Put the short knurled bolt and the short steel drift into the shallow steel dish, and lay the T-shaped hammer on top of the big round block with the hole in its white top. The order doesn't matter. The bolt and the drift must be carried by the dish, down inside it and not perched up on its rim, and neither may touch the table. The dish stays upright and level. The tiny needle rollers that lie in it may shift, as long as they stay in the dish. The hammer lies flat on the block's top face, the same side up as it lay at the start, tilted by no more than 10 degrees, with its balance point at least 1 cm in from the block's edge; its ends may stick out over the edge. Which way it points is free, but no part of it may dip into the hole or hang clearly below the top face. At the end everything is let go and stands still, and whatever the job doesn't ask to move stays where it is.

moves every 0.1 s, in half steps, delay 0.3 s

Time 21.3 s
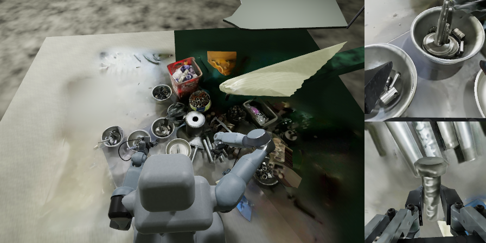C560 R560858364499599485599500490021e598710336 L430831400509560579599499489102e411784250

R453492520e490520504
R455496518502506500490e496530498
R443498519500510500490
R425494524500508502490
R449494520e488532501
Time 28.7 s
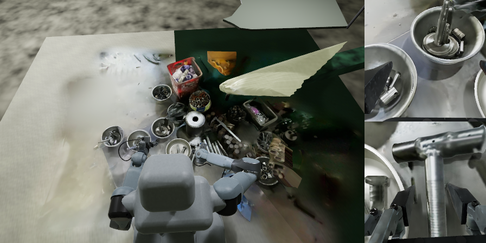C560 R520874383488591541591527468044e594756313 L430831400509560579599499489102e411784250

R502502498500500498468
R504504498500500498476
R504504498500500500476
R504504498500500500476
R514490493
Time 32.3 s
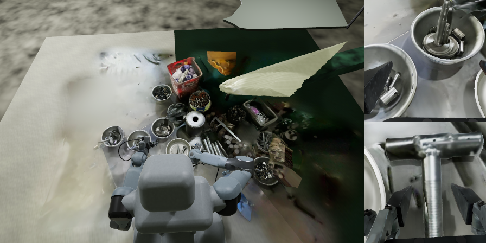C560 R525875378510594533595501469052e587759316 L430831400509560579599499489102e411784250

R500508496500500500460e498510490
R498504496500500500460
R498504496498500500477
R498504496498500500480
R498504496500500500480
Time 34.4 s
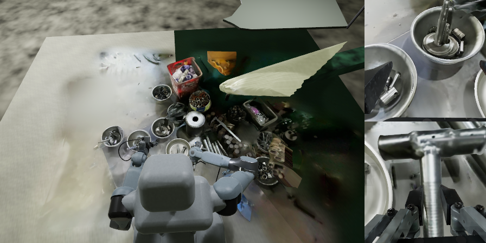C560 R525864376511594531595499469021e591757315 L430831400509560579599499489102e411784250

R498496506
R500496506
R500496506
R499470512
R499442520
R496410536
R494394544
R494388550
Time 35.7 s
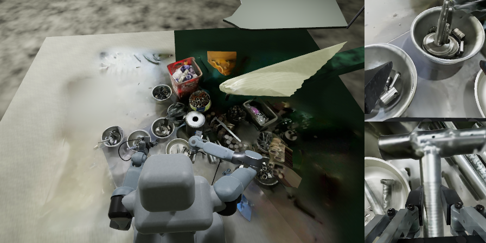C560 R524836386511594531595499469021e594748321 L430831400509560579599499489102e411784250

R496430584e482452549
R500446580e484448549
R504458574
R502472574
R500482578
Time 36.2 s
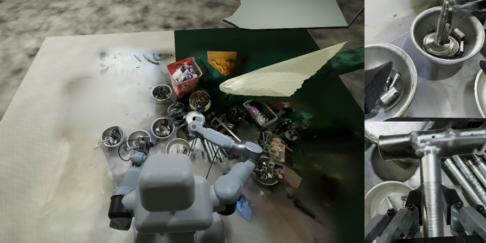C560 R522816403510594532595500469021e591740331 L430831400509560579599499489102e411784250

R500484580e468464540
R502494582e466464540
R506504584
R508514574
R507524564
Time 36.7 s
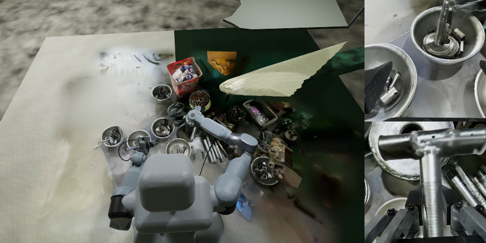C560 R521812418510594532595501469021e585734339 L430831400509560579599499489102e411784250

R507526558
R508524548e465488520
R508522536e473486517
R509518530
R507516524
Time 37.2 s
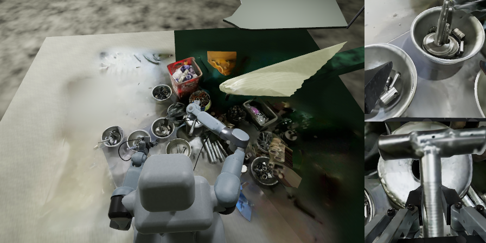C560 R520818435510594532595501469021e574732346 L430831400509560579599499489102e411784250

R507512520
R507508514
R506510510
R504512508
R504514506
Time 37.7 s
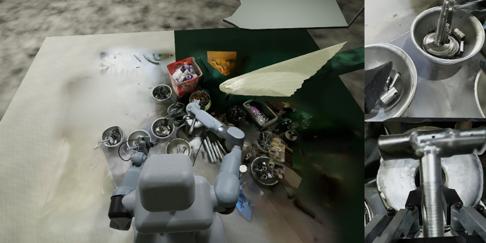C560 R520822440510594533595500469021e569732348 L430831400509560579599499489102e411784250

R504514506
R506508506e494490506
R506502504e498486506
R506498504
R506498504
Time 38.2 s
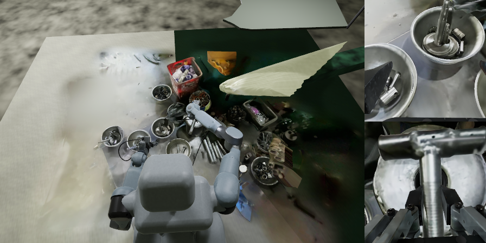C560 R520825441510594532595500469021e567733348 L430831400509560579599499489102e411784250

R504498504
R504498504
R506498504
R506498504
R504498504
R504498504500502500528
R506498504500502500528
R504500502500502500524
R506512492498500498508
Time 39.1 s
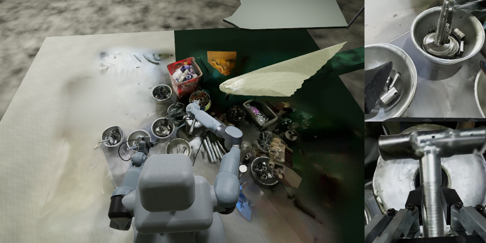C560 R520825442510594533595500469022e567731349 L430831400509560579599499489102e411784250

R506492490
R505470488
R501440488
R499424484
R495422482498500502507
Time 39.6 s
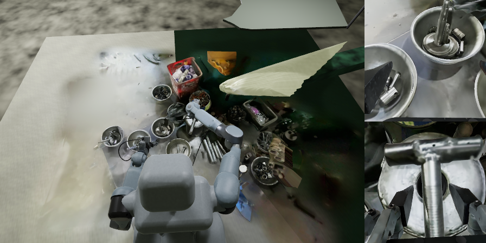C560 R520821443511594534595500468048e568729349 L430831400509560579599499489102e411784250

R495428482498500500507
R499464486498500500505e512472503
R500494492e506484502
R510514492
R508516492
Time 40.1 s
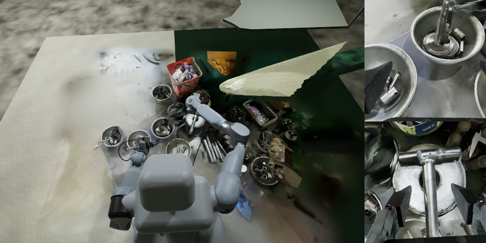C560 R519801440510594533595501468053e573722350 L430831400509560579599499489102e411784250

R506516492
R506516492
R504512494
R504508496
R502504498
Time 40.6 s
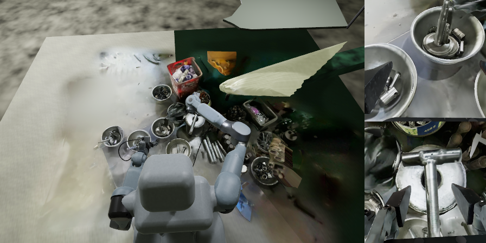C560 R519801440510594533595501468054e574720350 L430831400509560579599499489102e411784250

R502504498
R502504498
R502504498
hold
hold
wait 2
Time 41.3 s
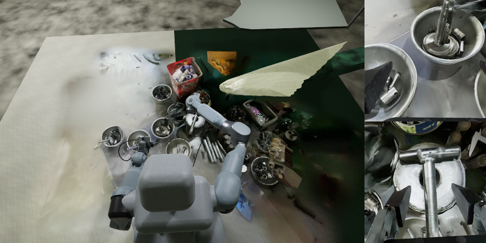C560 R520802439511594533595500468054e574720350 L430831400509560579599499489102e411784250

hold
hold
hold
hold
hold
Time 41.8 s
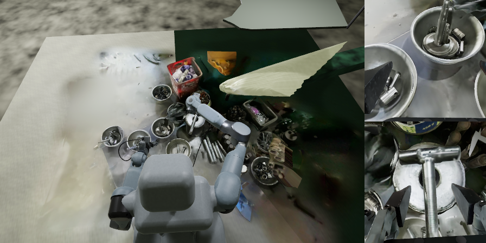C560 R520802439511594533595500468054e574720350 L430831400509560579599499489102e411784250

hold
hold
hold
hold
hold
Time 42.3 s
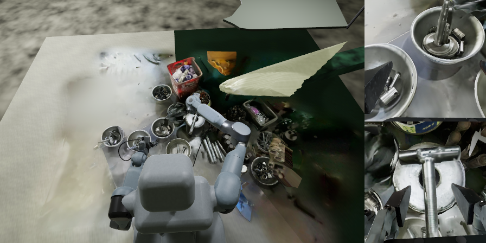C560 R520802439511594533595500468054e574720350 L430831400509560579599499489102e411784250

done
